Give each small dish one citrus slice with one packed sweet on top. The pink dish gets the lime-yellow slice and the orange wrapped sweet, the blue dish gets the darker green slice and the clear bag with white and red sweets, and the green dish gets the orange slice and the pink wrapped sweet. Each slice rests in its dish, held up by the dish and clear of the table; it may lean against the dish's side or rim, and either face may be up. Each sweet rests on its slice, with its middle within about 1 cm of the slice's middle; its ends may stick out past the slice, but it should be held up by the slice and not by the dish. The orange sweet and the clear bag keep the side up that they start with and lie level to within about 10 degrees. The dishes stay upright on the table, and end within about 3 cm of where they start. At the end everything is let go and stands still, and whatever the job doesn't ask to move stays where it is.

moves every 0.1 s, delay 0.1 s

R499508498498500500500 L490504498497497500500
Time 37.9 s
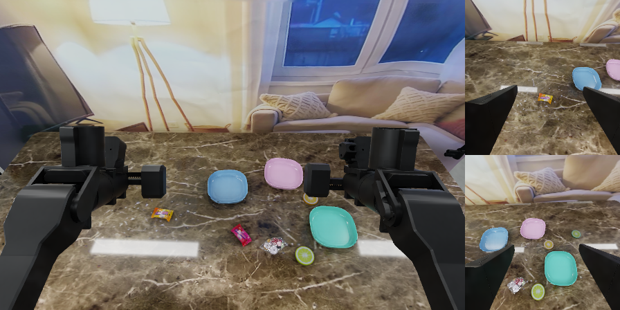C547 R555610339501563577600500498087 L442613339502566575600499498086

R499516496496500500500 L479508495494493500500
R497534491492499500490 L460513491489487499500
R496548487488498500490 L447518488485483499500
R495559484485498500491 L455517489487485498500
R495561483485498500495 L470511493491490498500
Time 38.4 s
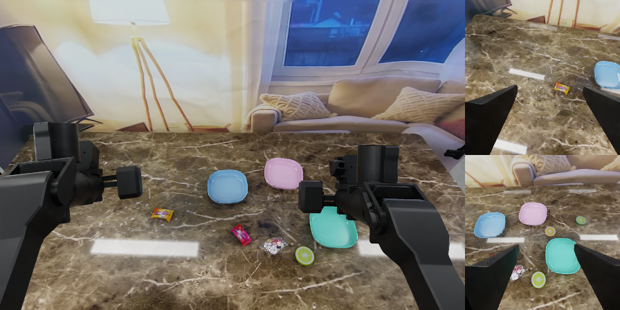C547 R554625334500573568600501499073 L425620334489578562598500517086

R494563483485497499500 L486504497496495499500
R494563483485497499500 L495501500
R495558485486497499500
R496553486487498499500
R497538490490498499500
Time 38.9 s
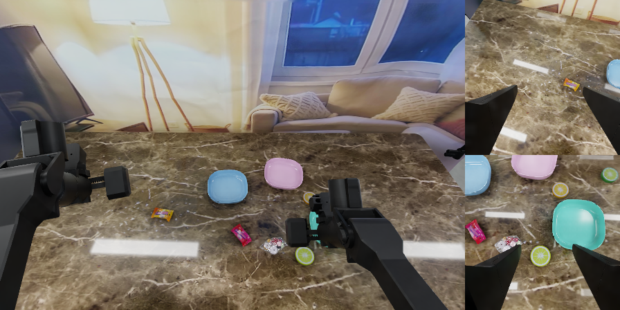C547 R551656326498588547600500504068 L419621333487582556597500524086

R498526493493499500500
R499511497
R500503500
hold
hold
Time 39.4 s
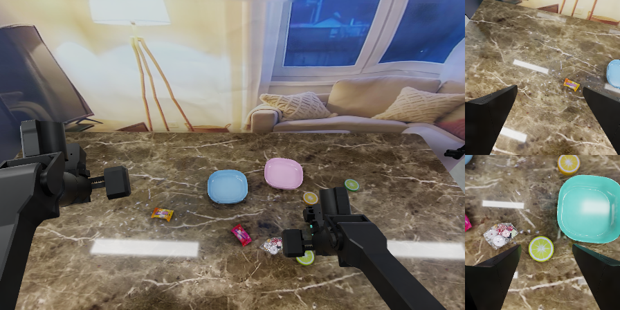C547 R550665324498592540600500505068 L419621333487582556597500524086

hold
R498506498
R495513495
R495523494
R496529495
R498528497
R499523499
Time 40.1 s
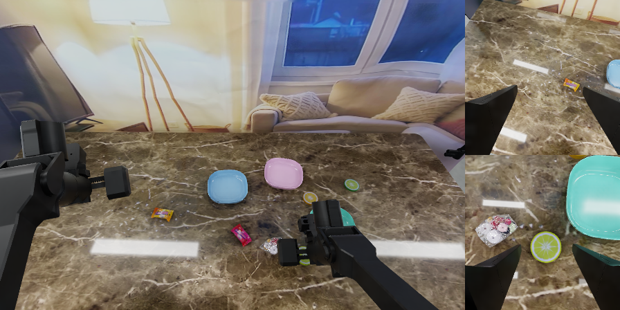C547 R548674322498592540600500505068 L419621333486581556597500524086

R500515500
R500510500
R500505500500500500464
R500502500500500500464
R501500500500500499478
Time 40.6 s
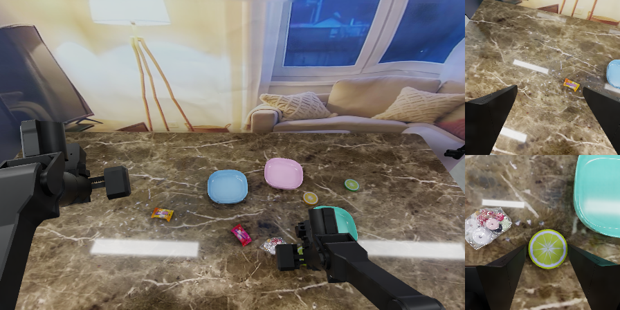C547 R548680321498592540600500505050 L419621333486581556597500524086

R501500499500500499486
R500500500500500500486
R500501500500500500486
hold
hold
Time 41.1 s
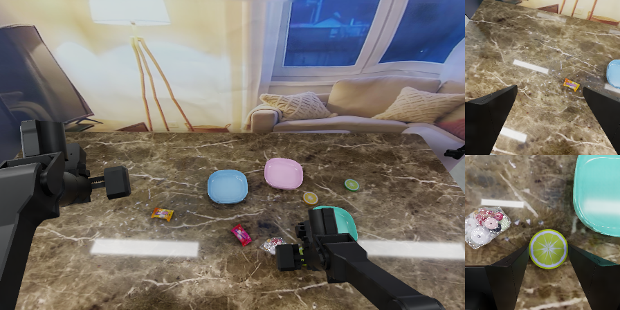C547 R548680321498592540600500505047 L419621333486581556597500524086

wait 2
R500492499
R500483500
R500466507
R499454513
R498461533
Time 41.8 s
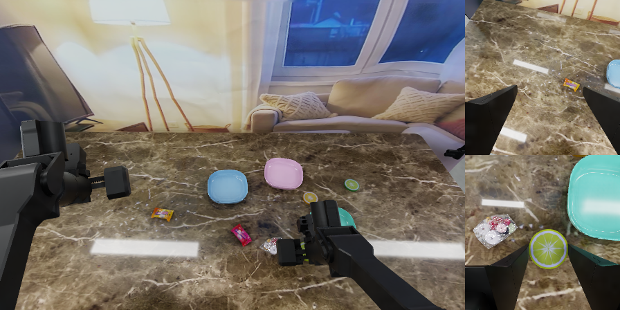C547 R548671323498592540600500505047 L419621333487582556597500524086

R497474551
R497489562
R497496563
R497501564
R497501564
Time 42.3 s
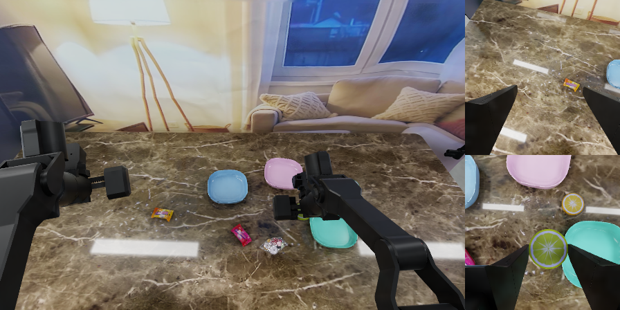C547 R547663349498592539600500505047 L419621333486581556597500524086

R496502564
R496503564
R497502559
R497502554
R498501539
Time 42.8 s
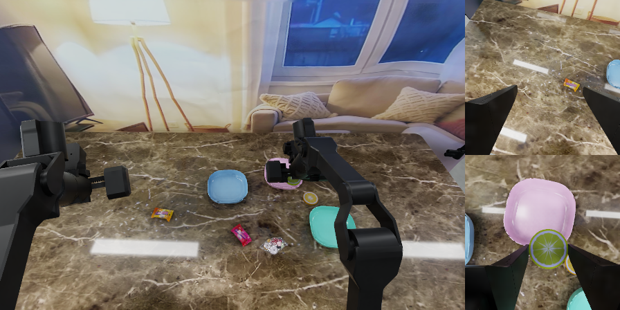C547 R546665380499592539600500505047 L419621333486581556597500524086

R499500526
R499500512
R499500504
hold
hold
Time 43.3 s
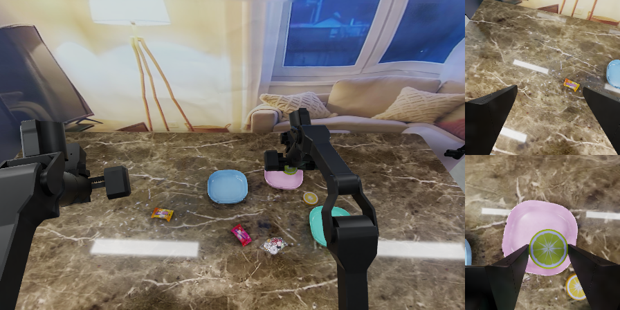C547 R545666389499592539600500505047 L419621333486581556597500524086

hold
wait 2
R498505503
R496511506
R493519508
R491525508
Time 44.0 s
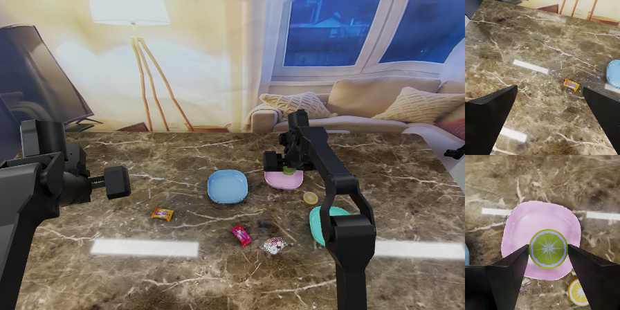C547 R544669391498592539600500505047 L419621333486581556597500524086

R494525506
R498521503
R500514501
R500510500
R500505500500500500514
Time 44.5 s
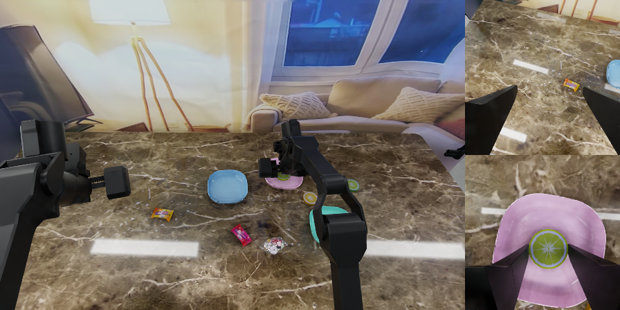C547 R542679393498592539600500506047 L419621333486581556597500524086

R500502500500500500513
R500500500500500500510
hold
hold
hold
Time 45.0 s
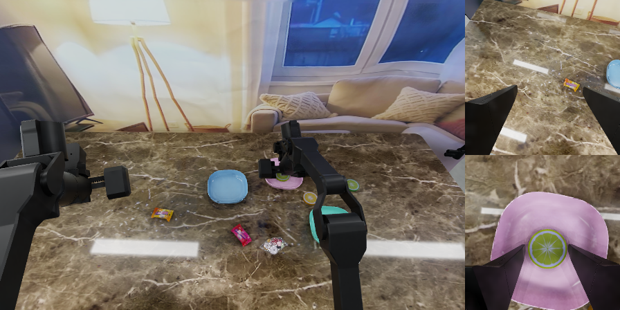C547 R542679393498592539600500506057 L419621333486581556597500524086

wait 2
R500493499
R500486498
R505472492
R510461487500501500500
R525471473498505500512
R537485462496508500512
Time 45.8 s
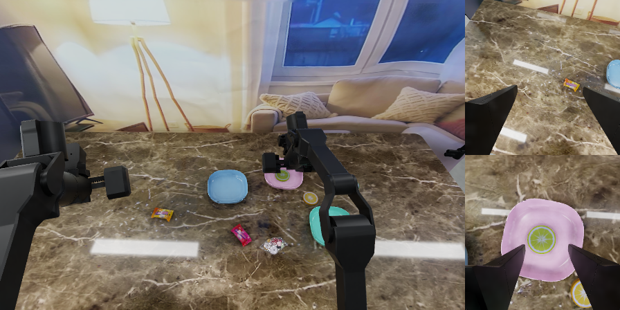C547 R545668388499592539600500504061 L419621333486581556597500524086

R539499460495508500500
R535502465496507500500
R524503476498505500500
R516502484499504500500
R506501493
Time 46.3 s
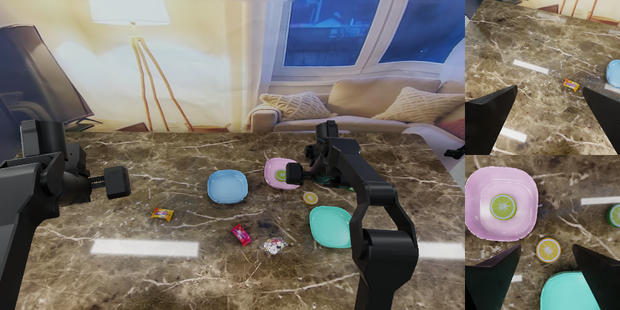C547 R562666372503594533600500491069 L419621333486581556597500524086

R502500497
hold
hold
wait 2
R500506498
R500512496
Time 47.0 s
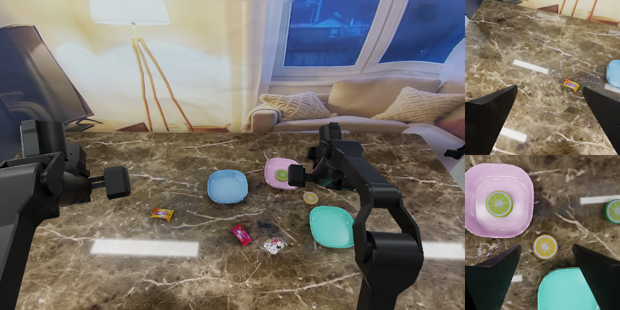C547 R563667371504594533600500491069 L419621333486581556597500524086

R500523495
R500528495
R500526497
R500522498
R500514500
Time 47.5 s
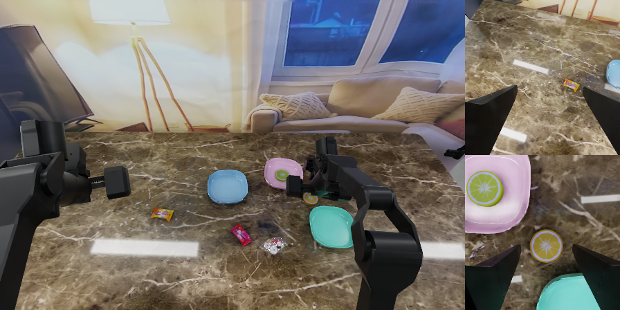C547 R562677369504594533600500491069 L419621333486581556597500524086

R500510500
R500505500499500500463
R500502499499500500463
R500500500500500500477
R500501500500500500488
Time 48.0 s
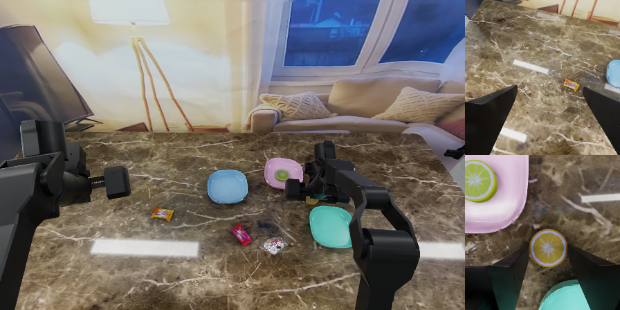C547 R562681369504595532600499491045 L419621333486581556597500524086

R500501500500500500488
R500500500500500500488
R500490500
R500479500
R505465486500502500490
R510457472500503500490
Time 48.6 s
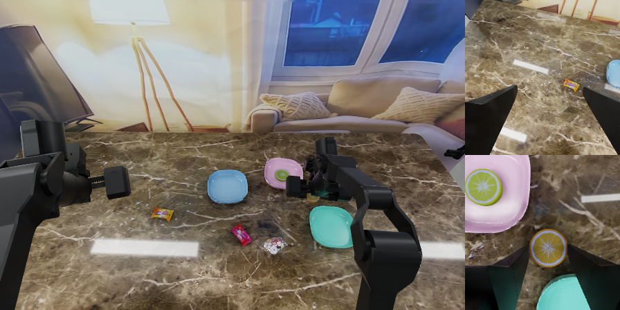C547 R563675368504595532600500490045 L419621333486581556597500524086

R516473455500506500490
R521492444500508500490
R516503455500507500490
R511503470500505500490
R504500488
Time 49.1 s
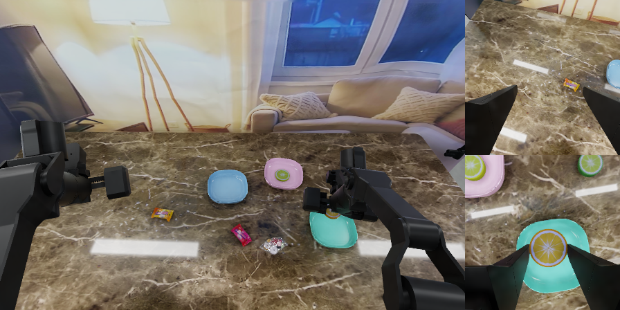C547 R570666347507594532598500480045 L419621333486581556597500524086

R501501496
hold
hold
hold
R501505497
R502511494
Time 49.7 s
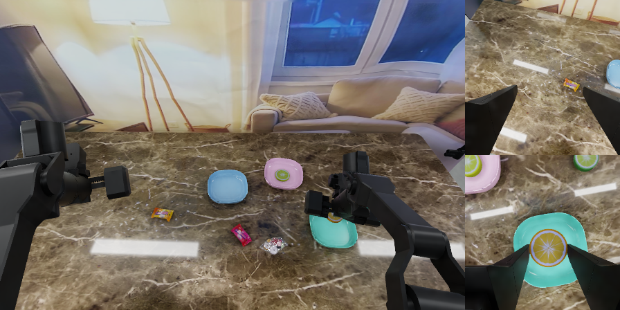C547 R571666345507594532598500479045 L419621333486581556597500524086

R503520492
R503526491
R502524494
R502520497
R501514499
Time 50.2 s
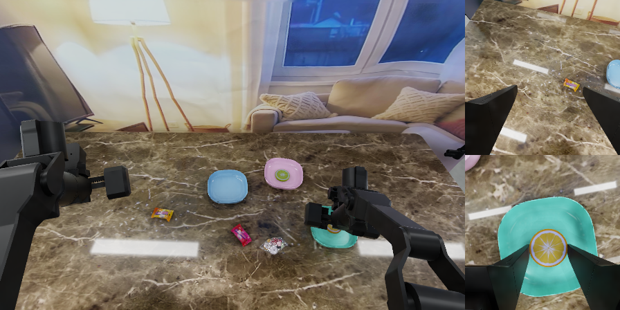C547 R572676342508594532598499478045 L419621333486581556597500524086

R500510499
R500504500500500500514
R500502500500500500513
R500501500500500500510
hold
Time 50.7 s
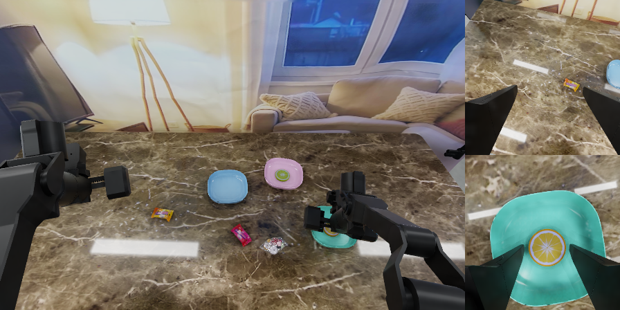C547 R572679341508594533598499478058 L419621333486581556597500524086

hold
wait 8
R500491500
R500483500
R506468509501501500500
R511459516501502500500
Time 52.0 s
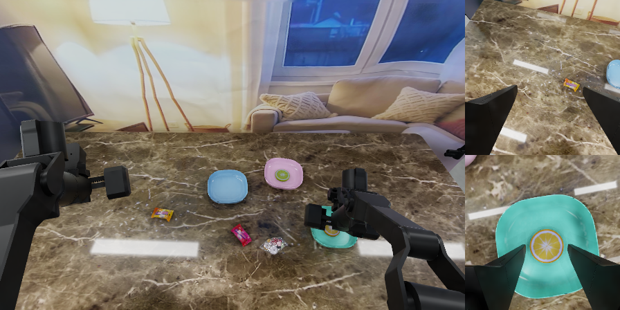C547 R573675342508594532598499478056 L419621333486581556597500524086

R523466533502504500510
R532481545502505500510
R537495552502505499507
R537500552503505499500
R534501549503504499500
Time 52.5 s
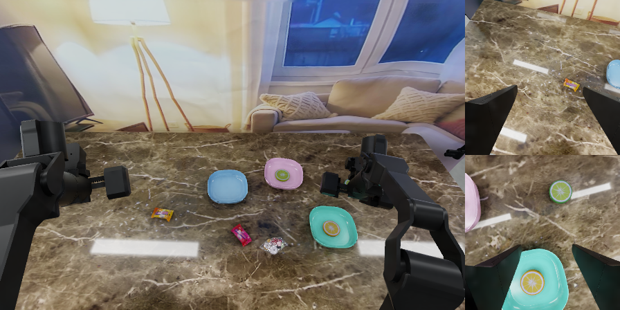C547 R586664361511593535596500471068 L419621333486581556597500524086

R532501545502504499500
R523501532502503499500
R514500521
R506500510
R502499504
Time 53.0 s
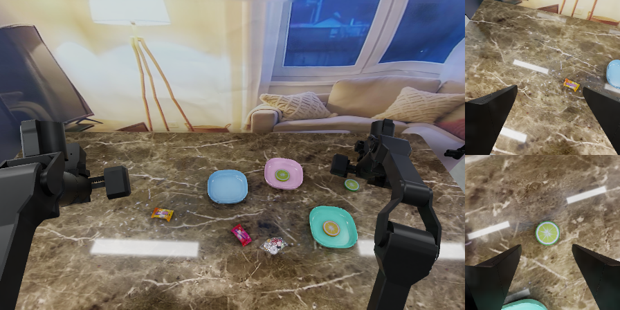C547 R598666378513592537594500467068 L419621333486581556597500524086

hold
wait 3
R503505505
R505509509
R507519510
R507527510
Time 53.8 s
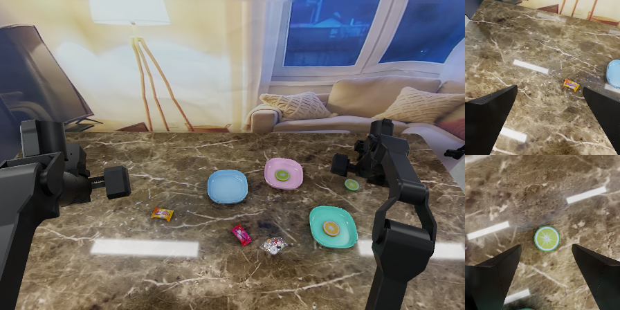C547 R600669381513592537594500467068 L419621333486581556597500524086

R504528506
R502524502
R501515501
R501509501
R501504500500500500464
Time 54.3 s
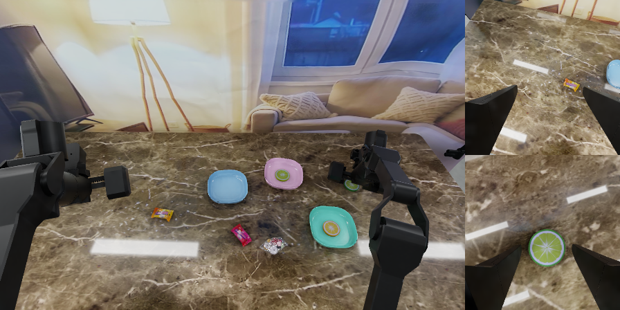C547 R601680383513592537594500467068 L419621333486581556597500524086

R501501499500500500464
R501501499500500500478
R500500500500500500488
R500500500500500500488
R500500500500500500488
